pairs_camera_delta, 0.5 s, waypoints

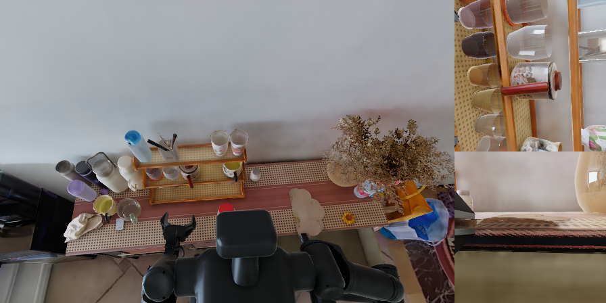R 375 421 1194, -9 -81 58, 0 59 81, 11. L -203 267 1072, 8 -73 68, 100 10 -1, 107. Camera 1490, 1 -44 -90

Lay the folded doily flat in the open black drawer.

R: position x=+0 y=-91 z=-104 rotation rx=-31.7 ry=+1.5 rz=-8.0 grip=-11 | L: grip=+1
